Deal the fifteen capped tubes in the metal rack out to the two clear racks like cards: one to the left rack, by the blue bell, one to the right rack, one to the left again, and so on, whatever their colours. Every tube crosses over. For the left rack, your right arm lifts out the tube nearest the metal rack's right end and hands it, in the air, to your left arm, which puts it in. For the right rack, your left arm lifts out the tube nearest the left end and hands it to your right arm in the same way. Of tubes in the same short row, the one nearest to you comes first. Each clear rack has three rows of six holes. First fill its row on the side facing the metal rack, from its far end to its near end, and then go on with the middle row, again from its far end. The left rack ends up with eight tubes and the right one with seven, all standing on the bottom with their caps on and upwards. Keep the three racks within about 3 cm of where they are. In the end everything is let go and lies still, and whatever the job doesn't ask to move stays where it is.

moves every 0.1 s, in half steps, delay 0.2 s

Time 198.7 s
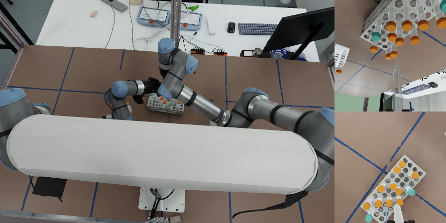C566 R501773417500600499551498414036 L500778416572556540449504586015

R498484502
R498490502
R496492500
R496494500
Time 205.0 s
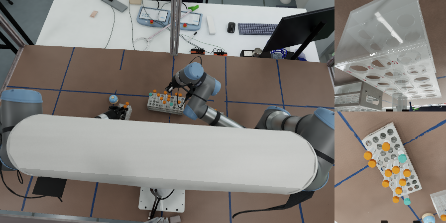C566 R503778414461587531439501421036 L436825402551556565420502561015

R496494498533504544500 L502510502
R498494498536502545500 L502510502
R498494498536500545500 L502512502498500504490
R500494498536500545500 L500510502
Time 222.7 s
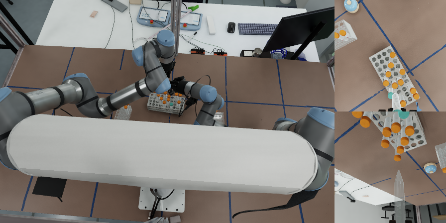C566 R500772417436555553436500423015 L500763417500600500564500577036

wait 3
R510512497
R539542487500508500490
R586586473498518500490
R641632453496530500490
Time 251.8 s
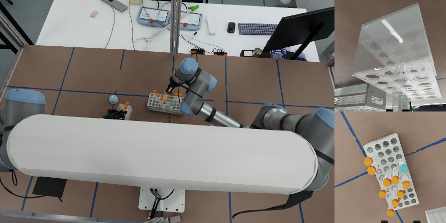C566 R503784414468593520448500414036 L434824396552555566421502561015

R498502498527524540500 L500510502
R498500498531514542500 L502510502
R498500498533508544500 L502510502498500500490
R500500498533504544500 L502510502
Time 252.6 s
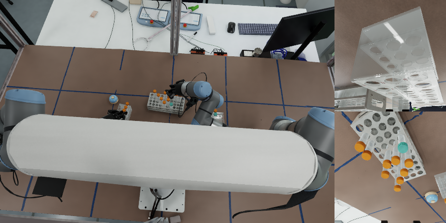C566 R502784414444569546437500423036 L435826396552556565421502561015

R502502498518500523500 L502504502
R502502498509500513500
R502502498505500508500
hold
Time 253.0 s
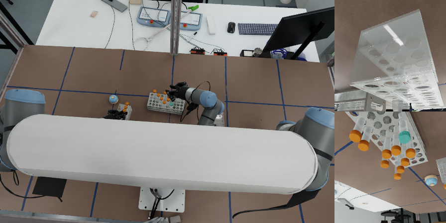C566 R502784414436556553437500423036 L435827396551557565421502561015

hold
hold
hold
L500500500500500500514
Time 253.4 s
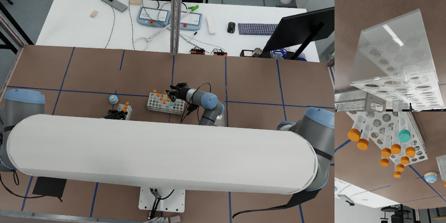C566 R503784414435554553437500423036 L435827396551557564421502561015

L500500500500500500514
L493496490500500500514
L487492483500500500514
L482484477496500504509
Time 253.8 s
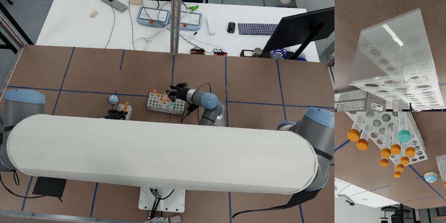C566 R503784414435554553437500423036 L435827396551557564421502561020

L478480474491500509500
L480474477477500518500
L482472479466500527500
L485466487458500533500
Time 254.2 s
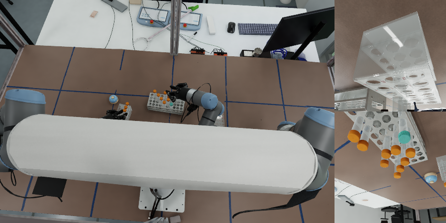C566 R503785414435555553437500423036 L433825394550560563421501561029

R498496502 L487462489455500536500
L489460493455508538500
L489458493455514538500
L494456494457524537500
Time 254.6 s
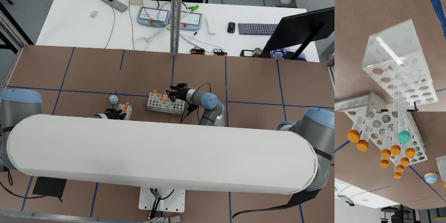C566 R502785414435554553437500423036 L432821392540576551421501561029

L496456496459530537500
L498456498461536539500
L500458498463540539500
L502458500467542539500
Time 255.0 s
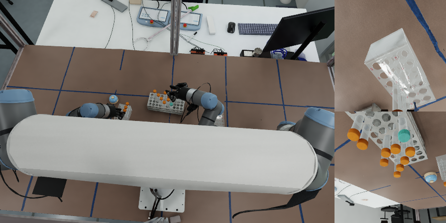C566 R502784414435554553437500423036 L432816392531589533428500569029

L504460500469544538500
L506460500471544538500
L508460499471546540500
L508468499478534530500
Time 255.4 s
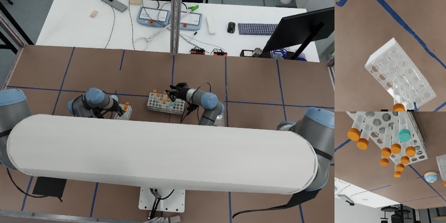C566 R502784414435554553437500423036 L432812392520597515441499581029

L506478500486524521500
L504486500491514511500
L500494500496506506500
L500496500
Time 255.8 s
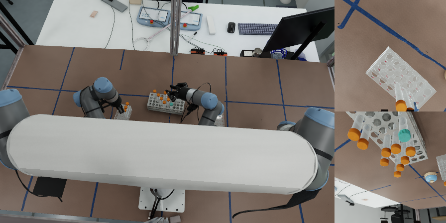C566 R502784414435554553437500423036 L433808392509599505453500588029

hold
hold
hold
hold
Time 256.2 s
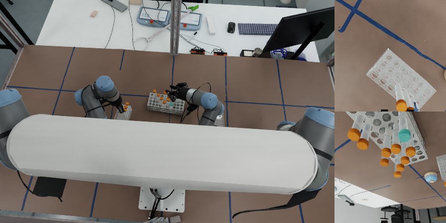C566 R502784414435554553437500423036 L433808392508600504454500589029

hold
L506506506500502500500
L526518524498510500500
L554532552498520502500
L589548584498532504500
L623554613496544504500
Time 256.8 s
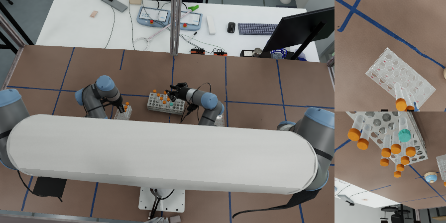C566 R502784414435554553437500423036 L435809394507600504456500590029

L653552633496554506500
L676542645496560506500
L688526648494562506500
L689510642494560504500
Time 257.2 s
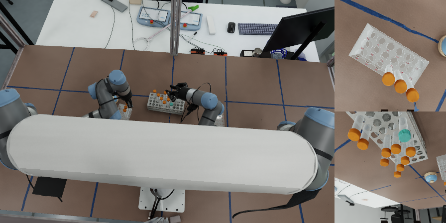C566 R502784414435554553437500423036 L450815408506600501474500596029

L676494627494556504500
L652484605496548502500
L616482577496536502500
L576484548498524500500
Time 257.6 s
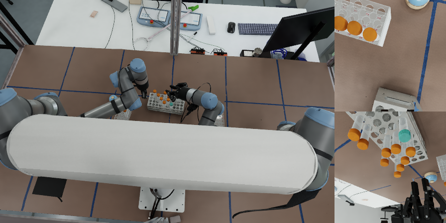C566 R502784414435554553437500423036 L472816424504600498498502600029

L544490529498514500500
L523494514498508500500
L511498507
L504500504
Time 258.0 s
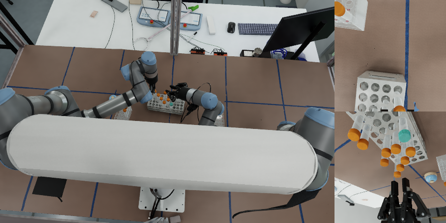C566 R502784414435554553437500423036 L481815430503600497508503600029

hold
hold
hold
hold
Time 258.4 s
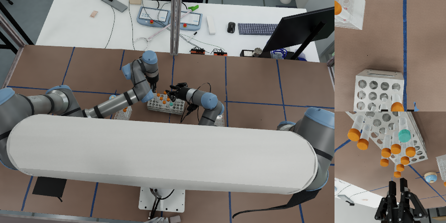C566 R502784414435554553437500423036 L482815430503600497509503600029

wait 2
L500504500
L500510500
L500514500
L500516500500500502500
L500518498
L500518496
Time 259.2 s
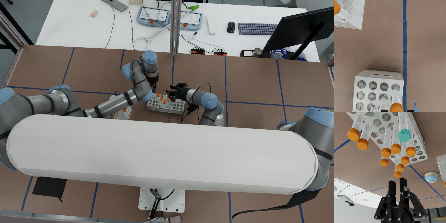C566 R502784414435554553437500423036 L482815431503600497509503600029

L502516498
L502514498
L504512498
L504510498
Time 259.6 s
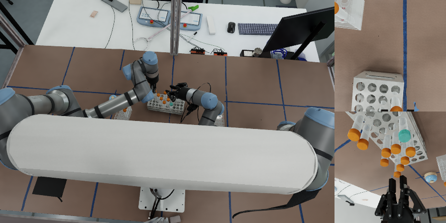C566 R502784414435554553437500423036 L481817431502600496509503600029

L504510498
L504510496
L504510496
L502510496
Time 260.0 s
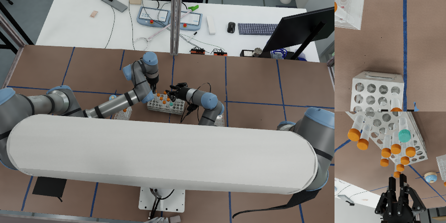C566 R502784414435554553437500423036 L481818431502600496509503600029

L502510498
L502512498
L500512498
L500512498
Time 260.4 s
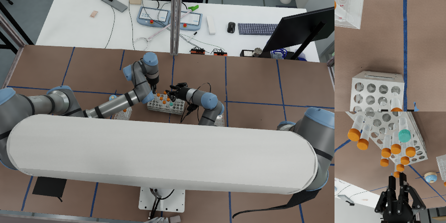C566 R502784414435554553437500423036 L482819431502600497509503600029

L500512496
L500510496
L500508496
L500508496
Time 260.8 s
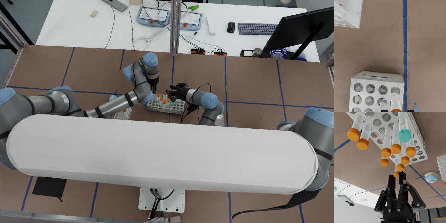C566 R502784414435554553437500423036 L482820431502600497509503600029

L500506498
L500506498
L500504498
hold
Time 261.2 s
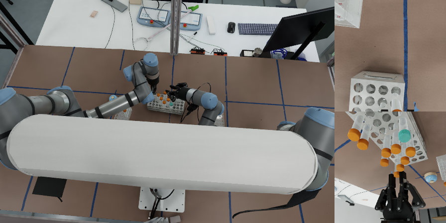C566 R502784414435554553437500423036 L482820431502600497509503600029

hold
hold
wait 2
L500498500500500500471
L500498500500500500471
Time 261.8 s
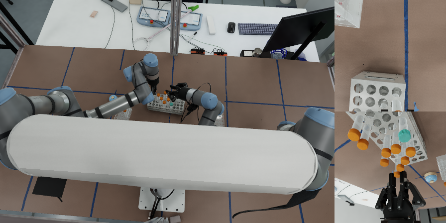C566 R502784414435554553437500423036 L482821430502600496509503600029

L500494502500500500471
L502492502
L502480502500500500480
L504470504502500500480
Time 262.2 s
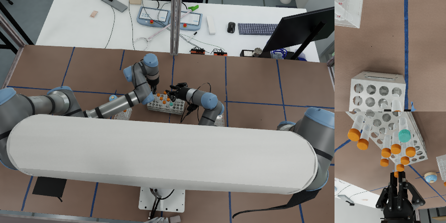C566 R502784414435554553437500423036 L482821430502600496509503600021

L506460504502500500480
L506452504
L504450504504500502490
L504448504
